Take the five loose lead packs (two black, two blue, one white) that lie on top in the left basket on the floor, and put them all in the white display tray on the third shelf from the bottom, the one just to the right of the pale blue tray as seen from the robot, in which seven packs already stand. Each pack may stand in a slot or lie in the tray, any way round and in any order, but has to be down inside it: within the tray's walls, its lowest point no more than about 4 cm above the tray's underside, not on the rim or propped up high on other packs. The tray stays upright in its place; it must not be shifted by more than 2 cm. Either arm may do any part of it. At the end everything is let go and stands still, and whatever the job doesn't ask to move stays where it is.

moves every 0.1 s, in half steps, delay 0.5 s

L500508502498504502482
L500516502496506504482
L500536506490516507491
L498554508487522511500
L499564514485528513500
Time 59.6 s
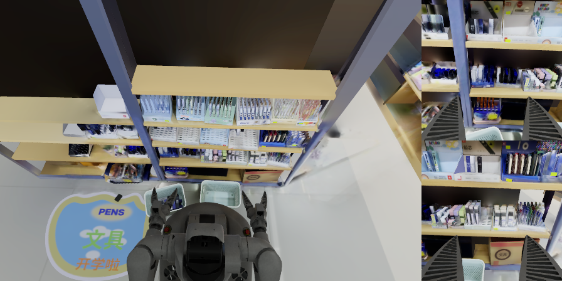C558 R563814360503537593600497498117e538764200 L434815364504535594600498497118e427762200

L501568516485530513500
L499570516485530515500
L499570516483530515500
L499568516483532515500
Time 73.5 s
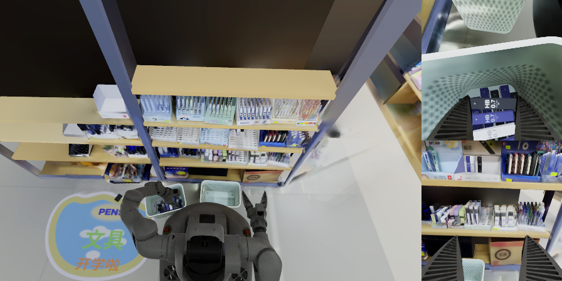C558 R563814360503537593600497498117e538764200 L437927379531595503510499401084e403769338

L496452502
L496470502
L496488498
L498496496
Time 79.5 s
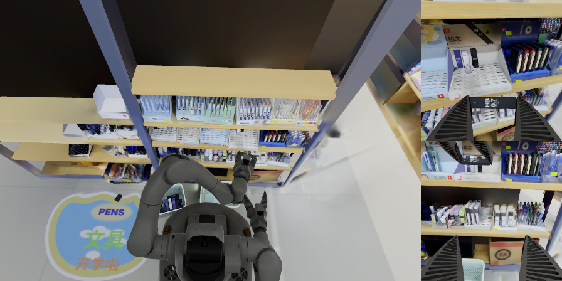C558 R563814360503537593600497498117e538764200 L551781403525549583596500471084e471680328

L511516559504494502490
L513514559504494502490
L513514555504494500490e511550523
L510512532e503536522
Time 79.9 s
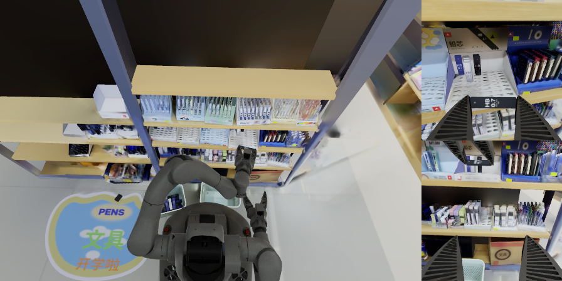C558 R563814360503537593600497498117e538764200 L553782415522546586597500476084e475685329

L503518528500496500490
L506512532
L508510532502498502490
L507508520
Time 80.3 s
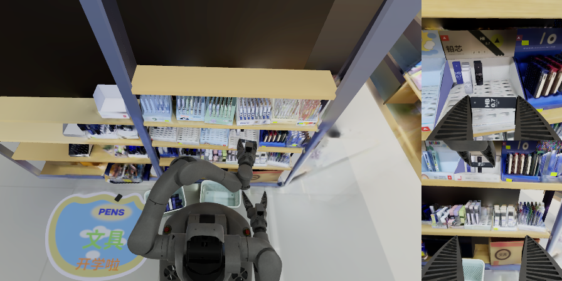C558 R563814360503537593600497498117e538764200 L555783428517542589598500481084e479692331

L507510514
L505512512500500500490e499522512
L505512512e499522512
L503514510
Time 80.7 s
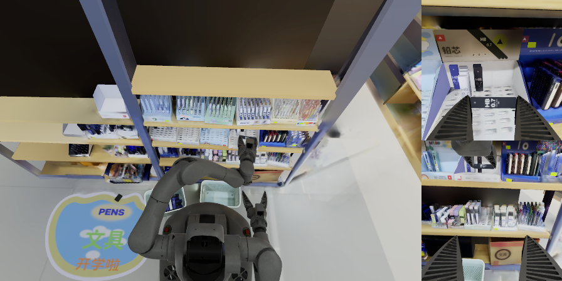C558 R563814360503537593600497498117e538764200 L555784435515541590599500484084e480698334

L502508506
L504508504
L504510506
L504510506
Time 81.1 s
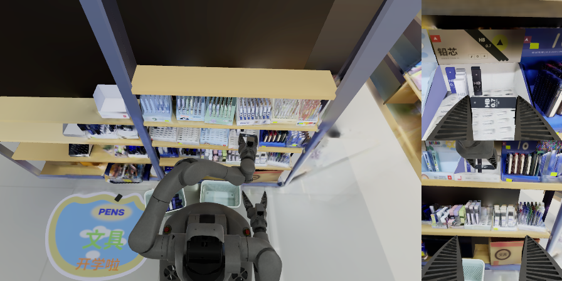C558 R563814360503537593600497498117e538764200 L556785439514540591599500485084e481701334

L502510504
L502506502500500502514
L502504500500500502507
L502504498500500502506
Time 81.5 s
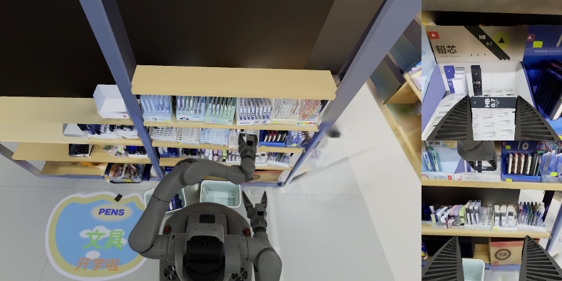C558 R563814360503537593600497498117e538764200 L557787441514540591599499485084e481703335

L500506498
L500506498
hold
hold
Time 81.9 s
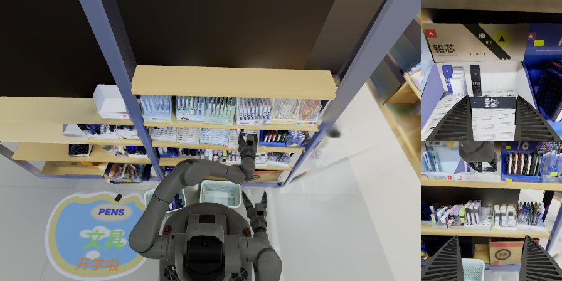C558 R563814360503537593600497498117e538764200 L557787442514540591599499485087e482704335

hold
hold
hold
L497492488
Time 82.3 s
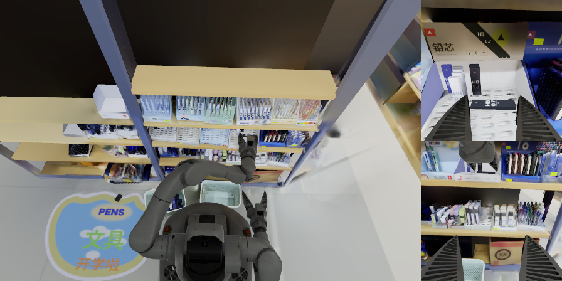C558 R563814360503537593600497498117e538764200 L557788442513540591599500485090e482705335

L497486476
L496476454498502500500
L493470440498504498500
L488474433496508498500
L486482431492510500500
L484484431492510500500
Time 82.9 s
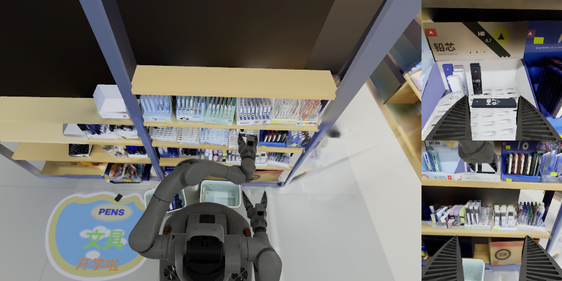C558 R563814360503537593600497498117e538764200 L557788440513540591599501485090e482703335

L484486433492510500500
L477496435492512500510
L469506438490512503510e467450484
L459520452490512505507e469458486
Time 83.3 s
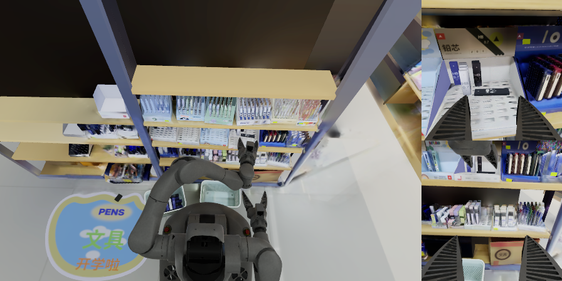C558 R563814360503537593600497498117e538764200 L555784428517543589598501480090e478695334

L452528469494512504500
L447540481494512504500
L451544485494512504500
L451544487494512504500
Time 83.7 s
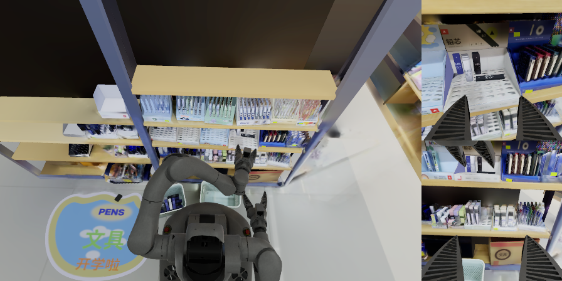C558 R563814360503537593600497498117e538764200 L552784414523549584596502472095e470686333

L451544485494512504500e480492501
L451544485492512504500e484492499
L453542486494512504500
L451544487494510504500
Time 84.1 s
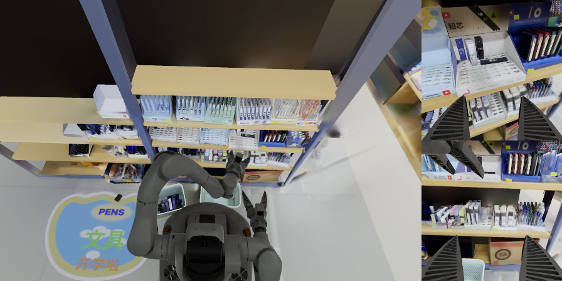C558 R563814360503537593600497498117e538764200 L542792408529554579593504463099e464681333

L451546485494510504500
L453544484494512504500
L453546484494512504500
L455546484494512504500
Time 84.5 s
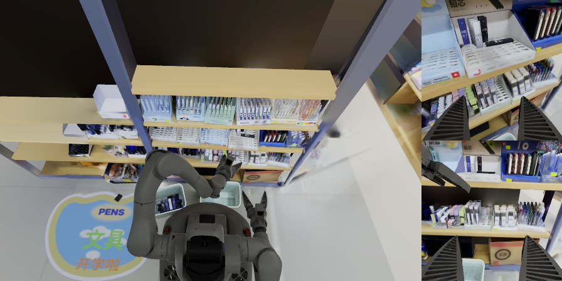C558 R563814360503537593600497498117e538764200 L532802405533559574589507455099e460681335

L455546484492512504500
L455546482492512504500
L453548482492512506500
L453550480492512506500e473522521
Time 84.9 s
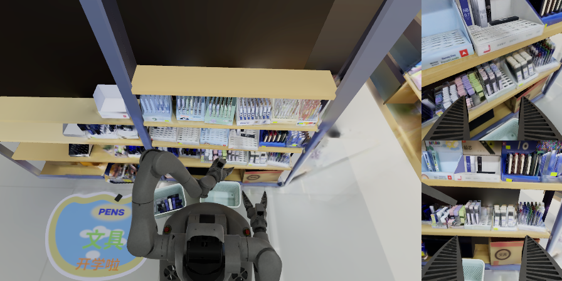C558 R563814360503537593600497498117e538764200 L521812403536563569585509448099e456682337

L453550480494512506500e467524524
L449552483492510504500
L451552485492510504500
L453550486494512504500
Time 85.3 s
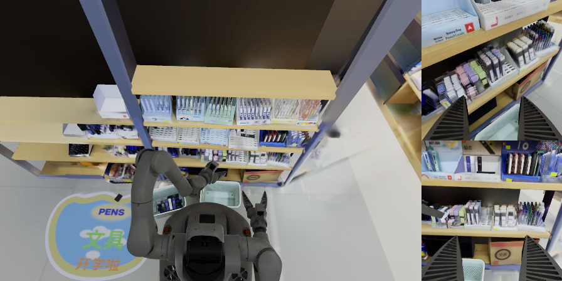C558 R563814360503537593600497498117e538764200 L511822400539568563580510440099e453684340

L455548486494512506500e459528520
L455546488494512504500e447528521
L445550489492508504500
L449552487492510506500
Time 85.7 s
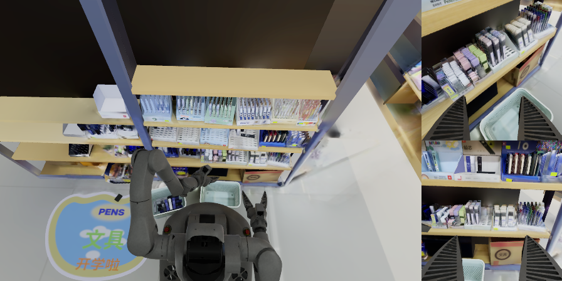C558 R563814360503537593600497498117e538764200 L501832397540572556574511433099e448689344

L453550484492512506500e445530515
L451552487494512506500e415534513
L445552489494508504500
L449550489492508504500
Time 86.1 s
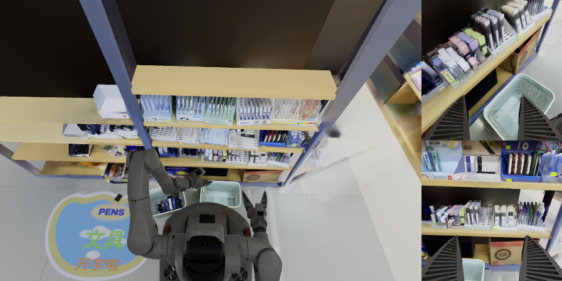C558 R563814360503537593600497498117e538764200 L491842394542576549567511426099e441694348

L447552487492510506500
L445552487492510506500e434536498
L445552487492508506500e438538495
L447550489494508504500
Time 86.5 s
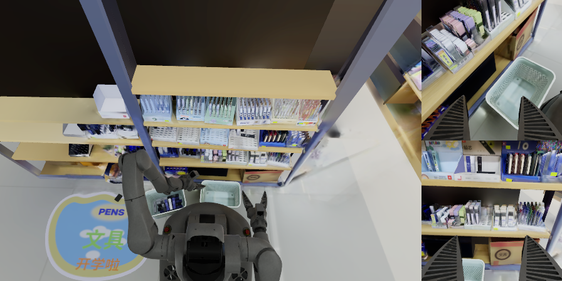C558 R563814360503537593600497498117e538764200 L481852391542580542559511420099e431700350

L449552487494510504500
L449552485492510506500
L449552485492510506500e460538494
L449552485492512506500e455540490
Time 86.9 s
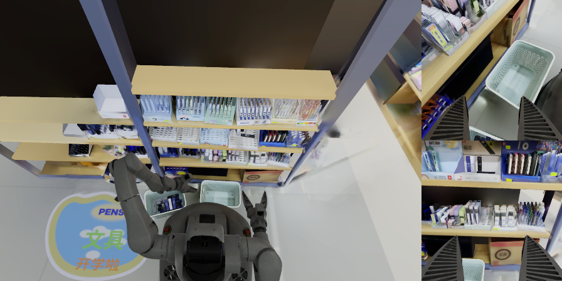C558 R563814360503537593600497498117e538764200 L470862389541584535552510415099e419707351

L445552487492510506500
L445552487494510506500
L449552487494510504500e470544492
L453550484494510504500e463546488
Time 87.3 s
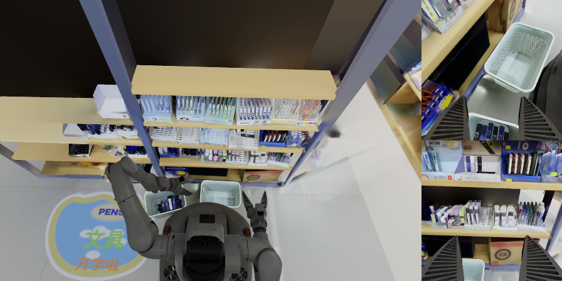C558 R563814360503537593600497498117e538764200 L460872386540587528544508411099e413714350

L445554485492508506500
L449556483492510506500
L457554486494512504500e479550491
L467556488494510502500e475558485
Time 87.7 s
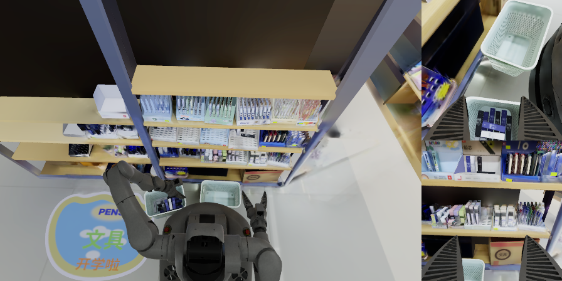C558 R563814360503537593600497498117e538764200 L449883384538590521536507407099e408721350

L453566482494504504500
L461572480494504504500
L479570487496506502500
L491568490496506500500e503572488
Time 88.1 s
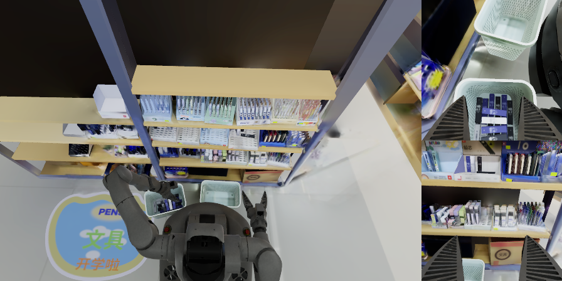C558 R563814360503537593600497498117e538764200 L439893381535593514528504404099e404731349

L497564490e501570484
L485552483
L493544482
L508532498
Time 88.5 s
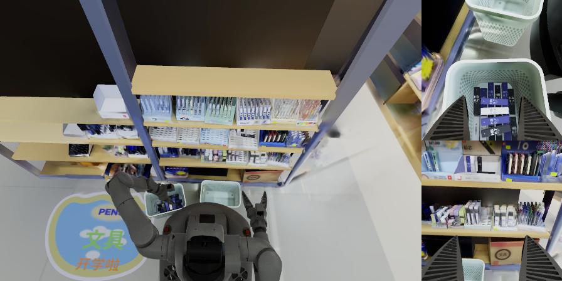C558 R563814360503537593600497498117e538764200 L431906379532594510523502403099e403742347

L510530497
L510524497
L510518497
L510512499
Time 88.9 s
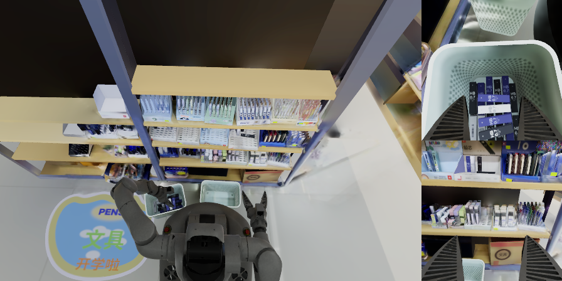C558 R563814360503537593600497498117e538764200 L428917378531595508521501402099e404754345

L512508501
L512508501
L510508501
L510510501
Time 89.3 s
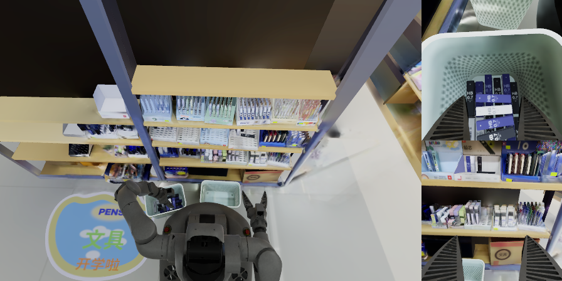C558 R563814360503537593600497498117e538764200 L428922378531595507521501402099e407760344

L512508503
L512502501
L510498501
L510496503
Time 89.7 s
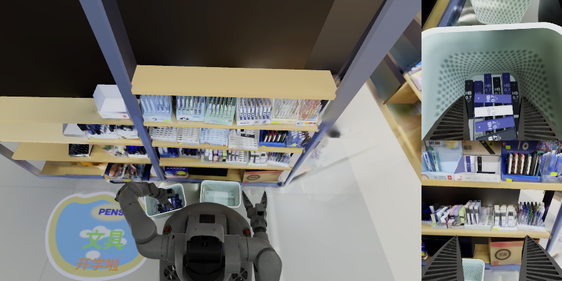C558 R563814360503537593600497498117e538764200 L428925378531595507521501402099e408763344

L510496503
L510496503
L506498502
L504498502
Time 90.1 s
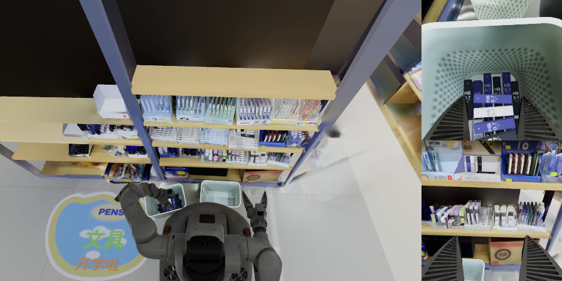C558 R563814360503537593600497498117e538764200 L428927378531595507521501402099e409765343

hold
hold
hold
L500510500500502502500
L500518500
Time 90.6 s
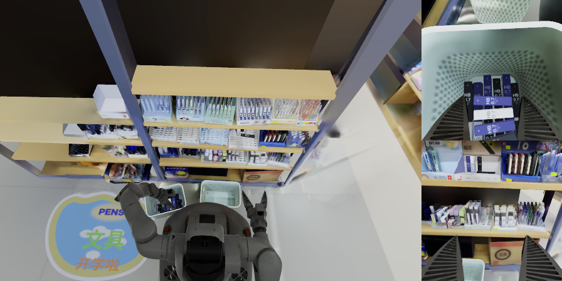C558 R563814360503537593600497498117e538764200 L429926378532594507521500402099e409765343

L502528498
L502534496
L502534494
L502532492
L500524494
L500520494
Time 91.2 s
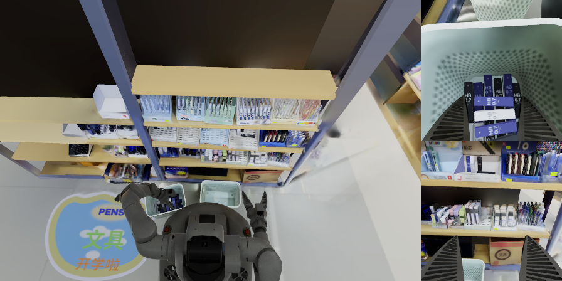C558 R563814360503537593600497498117e538764200 L429928379532595508521501402099e411768343

L502514496
L502510496
L502506496500502500460
L502502498500502500460
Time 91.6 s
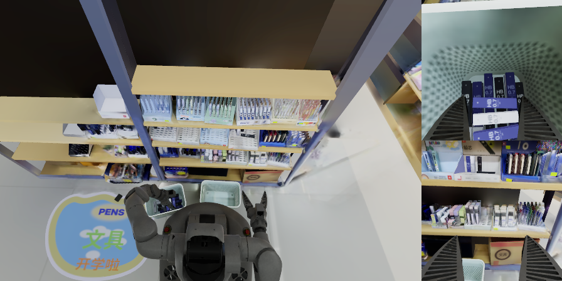C558 R563814360503537593600497498117e538764200 L429934379532595508521501402099e415775340

L502500498500500500476
L500500498500500500476
L498502498500500500476
L496492498
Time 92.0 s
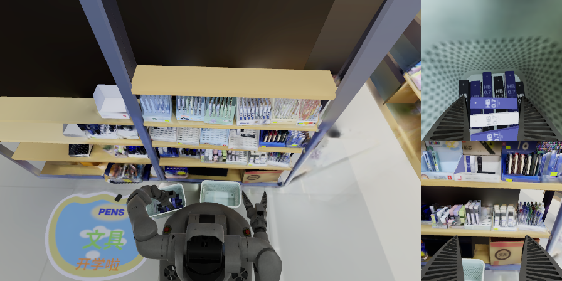C558 R563814360503537593600497498117e538764200 L429936378532595507520501402099e417778338

L500480500
L496454502
L494434504
L494410508
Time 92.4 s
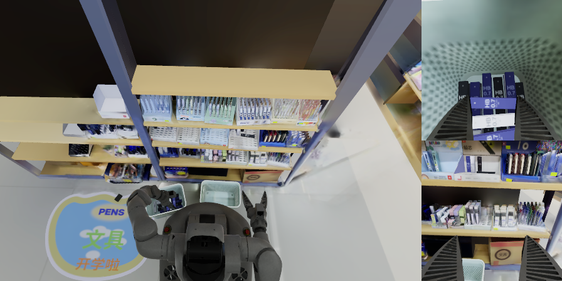C558 R563814360503537593600497498117e538764200 L430936378532594507520501402084e417778339

L495396512
L495392514
L497394516
L497412514
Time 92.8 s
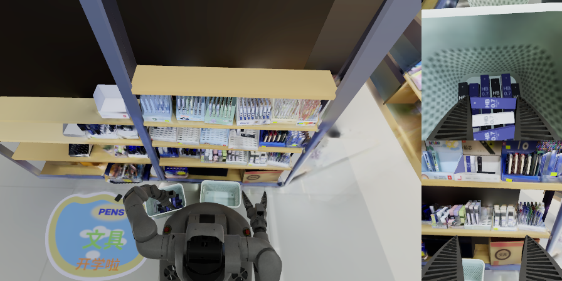C558 R563814360503537593600497498117e538764200 L430931377533594507520500402084e412770341

L497428514e455434482
L496452508e461460480
L494470502
L494488498
